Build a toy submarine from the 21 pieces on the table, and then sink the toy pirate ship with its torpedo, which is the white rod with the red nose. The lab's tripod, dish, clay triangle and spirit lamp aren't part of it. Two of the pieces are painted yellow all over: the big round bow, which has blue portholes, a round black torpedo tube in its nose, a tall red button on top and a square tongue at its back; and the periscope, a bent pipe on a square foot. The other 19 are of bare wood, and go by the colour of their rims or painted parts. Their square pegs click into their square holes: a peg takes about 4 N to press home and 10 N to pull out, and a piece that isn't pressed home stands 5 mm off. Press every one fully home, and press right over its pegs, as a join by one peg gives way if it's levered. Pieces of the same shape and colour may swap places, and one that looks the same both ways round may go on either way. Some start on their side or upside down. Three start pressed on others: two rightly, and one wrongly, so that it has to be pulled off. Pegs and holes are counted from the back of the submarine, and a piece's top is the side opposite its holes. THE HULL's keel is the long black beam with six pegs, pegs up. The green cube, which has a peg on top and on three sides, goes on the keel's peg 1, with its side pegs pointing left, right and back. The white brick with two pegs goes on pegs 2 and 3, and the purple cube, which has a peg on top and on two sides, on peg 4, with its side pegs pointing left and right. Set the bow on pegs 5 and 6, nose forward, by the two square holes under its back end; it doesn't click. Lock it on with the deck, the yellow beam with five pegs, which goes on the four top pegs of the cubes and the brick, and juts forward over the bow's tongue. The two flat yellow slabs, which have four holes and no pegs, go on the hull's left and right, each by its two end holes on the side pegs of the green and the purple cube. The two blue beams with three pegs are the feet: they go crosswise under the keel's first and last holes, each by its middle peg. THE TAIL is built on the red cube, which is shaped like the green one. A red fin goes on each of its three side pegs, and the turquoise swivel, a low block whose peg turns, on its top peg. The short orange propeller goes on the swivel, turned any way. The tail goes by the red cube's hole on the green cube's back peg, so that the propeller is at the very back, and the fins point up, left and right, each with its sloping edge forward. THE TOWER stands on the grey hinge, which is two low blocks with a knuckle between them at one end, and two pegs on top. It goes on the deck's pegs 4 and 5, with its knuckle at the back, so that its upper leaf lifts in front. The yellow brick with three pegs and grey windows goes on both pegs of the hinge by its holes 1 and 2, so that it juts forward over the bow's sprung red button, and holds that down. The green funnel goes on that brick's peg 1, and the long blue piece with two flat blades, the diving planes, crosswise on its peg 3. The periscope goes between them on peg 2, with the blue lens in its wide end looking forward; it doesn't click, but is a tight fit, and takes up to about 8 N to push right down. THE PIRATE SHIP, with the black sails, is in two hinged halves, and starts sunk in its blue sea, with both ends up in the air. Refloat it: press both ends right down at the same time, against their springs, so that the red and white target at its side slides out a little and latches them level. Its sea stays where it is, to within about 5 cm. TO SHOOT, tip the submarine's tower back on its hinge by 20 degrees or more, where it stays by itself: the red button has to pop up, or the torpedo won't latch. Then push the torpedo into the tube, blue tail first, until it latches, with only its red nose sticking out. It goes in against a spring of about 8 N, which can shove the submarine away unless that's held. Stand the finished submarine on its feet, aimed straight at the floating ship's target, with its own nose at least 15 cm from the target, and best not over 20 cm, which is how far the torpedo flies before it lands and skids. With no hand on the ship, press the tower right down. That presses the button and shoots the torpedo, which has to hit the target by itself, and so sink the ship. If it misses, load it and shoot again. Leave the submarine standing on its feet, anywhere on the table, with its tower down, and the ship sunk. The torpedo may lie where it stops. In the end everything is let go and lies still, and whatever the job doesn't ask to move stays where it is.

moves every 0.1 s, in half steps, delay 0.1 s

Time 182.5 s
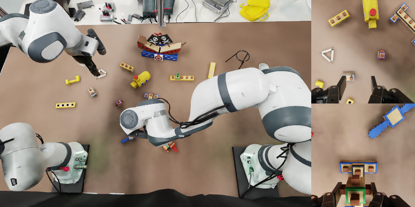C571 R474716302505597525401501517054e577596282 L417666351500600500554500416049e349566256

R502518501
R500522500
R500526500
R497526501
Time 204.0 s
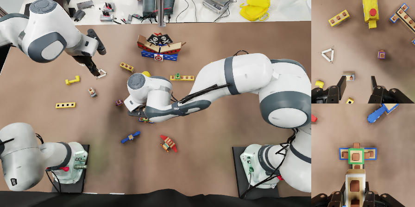C571 R476716315501600500402501517032e581599290 L417666351500600500554500416049e349566256

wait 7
Re501498498
R500500500e500500500
Re500500500
Re500500500
hold
hold
hold
hold
R501508498
R502518494
R500522493
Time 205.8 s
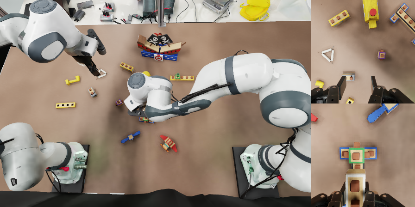C571 R477716315501600500402501517032e581599290 L417666351500600500554500416049e349566256

R498526492
R493526496
R492526497
R488524500
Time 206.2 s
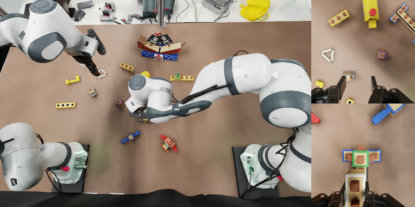C571 R478718313503600499401503517032e581599290 L417666351500600500554500416049e349566256

R486526500
R483524501
R482524503
R482524503
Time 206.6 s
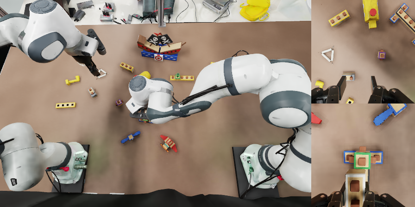C571 R479719312503600499401503516032e581599290 L417666351500600500554500416049e349566256

R481526504
R481526504
R481526504
R481524504
R481524504504502505490
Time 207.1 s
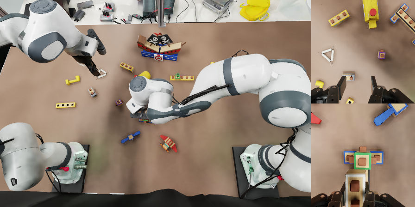C571 R479720312503600498401503516032e581599290 L417666351500600500554500416049e349566256

R481524504504502505490
R481524504504502505490
R484522506
R485518505
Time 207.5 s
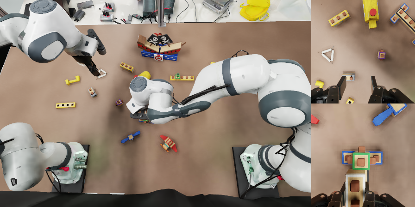C571 R478721312502600498401502516032e581599290 L417666351500600500554500416049e349566256

R487516506
R486514507
R487514506
R490512505
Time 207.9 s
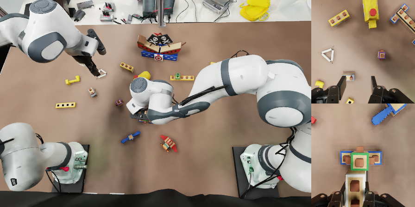C571 R478722312501600499401501517032e580600291 L417666351500600500554500416049e349566256

R492506505
R493502507
R493502507
R494504506
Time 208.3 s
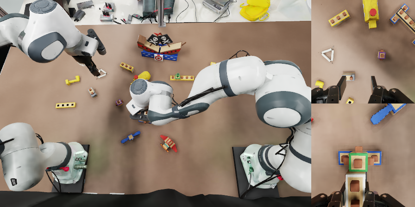C571 R477723312501600500401501517032e580601290 L417666351500600500554500416049e349566256

R495506504
R499508502
R500512500
R503514499
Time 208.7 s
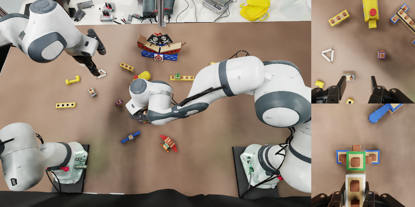C571 R476724313500600500401500517032e580601291 L417666351500600500554500416049e349566256

R503516499
R503520499
R504524498
R506530499
R507534497498500499490
R507540497
R509544496498500496490
R510550495
R510554495
R513558494495500497490
R513564494493500496490
R514568493493500496490
R514568493493500496490
R514568493493500496490
R514568493493500496490
R514568493493500496490
R514568493493500496490
R514568493493500496490
R514568493493500496490
R514568493493500496490
R514568493493500496490
R514568493493500496490
R510550495495500497490
R507534497497500498490
R504516498498500499490
R500498500500500500490
R500492500
R500486500
R500480500
R501474498
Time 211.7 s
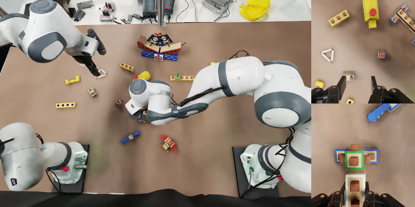C571 R476723313500600501402500517032e579601290 L417666351500600500554500416049e349566256

R506468499
R509462501
R515458502498500496490
R519454503496498495490
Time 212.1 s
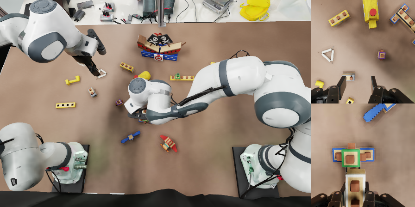C571 R474721314498600502402498518032e579601290 L417666351500600500554500416049e349566256

R521462501496498495490
R521470497494498494490
R521478492493498496490
R521482490493498496490
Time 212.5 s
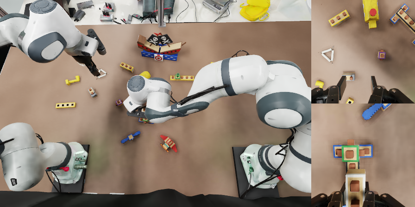C571 R474718316499600503402499518032e580600290 L417666351500600500554500416049e349566256

R519482489493498496490
R519482489493498496490
R518482490495498497490
R513486494
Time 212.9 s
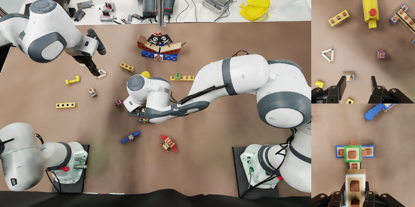C571 R475717315500600501402500518032e580600290 L417666351500600500554500416049e349566256

R510492495
R509498494
R506504494
R504504498
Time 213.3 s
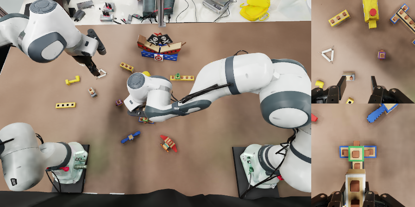C571 R477716315501600500402501517032e581598290 L417666351500600500554500416049e349566256

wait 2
R496500502
R496500502
R496500502
R496500502
R496500502
R496500502
hold
